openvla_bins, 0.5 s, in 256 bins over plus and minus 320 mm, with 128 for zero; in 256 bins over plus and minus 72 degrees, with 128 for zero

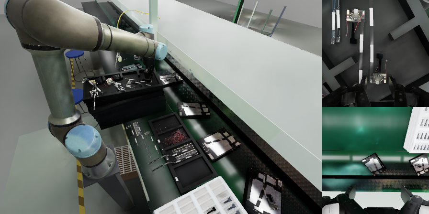R 405 444 -38, 44 48 76, -40 -65 64, 88. L -72 -189 984, 1 70 71, 25 -69 68, 46. Camera 830, 0 -70 -72

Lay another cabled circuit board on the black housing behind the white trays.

128 128 128 128 128 128 255 128 129 129 128 128 128 133
